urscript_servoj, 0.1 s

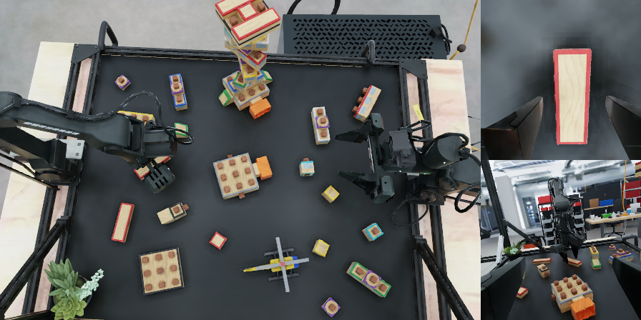R joints -14 9 0 14 -15 10, 17 -211 209, -1 99 10, 99 3 -15, 80. L joints 6 84 41 -43 -4 -37, 29 235 26, 6 -6 -100, -75 -67 0, 58. Camera -223 -13 959, 28 2 -96, 5 -100 0
servoj([-0.2456, 0.1542, 0.0020, 0.2510, -0.2658, 0.1791]) # right
rq_move(0) # right
servoj([0.0972, 1.4605, 0.7132, -0.7560, -0.0639, -0.6404]) # left
rq_move(70) # left

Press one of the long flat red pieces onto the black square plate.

servoj([0.0991, 1.4727, 0.7006, -0.7316, -0.0617, -0.6368]) # left
rq_move(71) # left
